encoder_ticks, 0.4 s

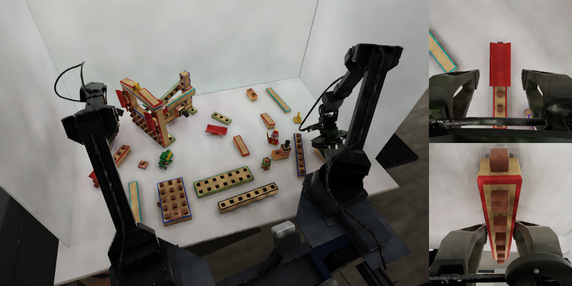R joints -34 28 39 -20 50 -18, 148 -456 26, -51 0 -86, 0 -100 0, 31. L joints 0 41 -20 19 89 40, 453 367 147, -33 33 -89, 70 72 1, 56. Camera -220 190 828, 60 -24 -76, -38 -92 -1
1658,2366,2488,1821,2622,1846,31,2053,2511,1818,2262,3064,2509,56

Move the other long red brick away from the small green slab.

1656,2379,2476,1823,2619,1842,0,2053,2511,1818,2262,3064,2509,56
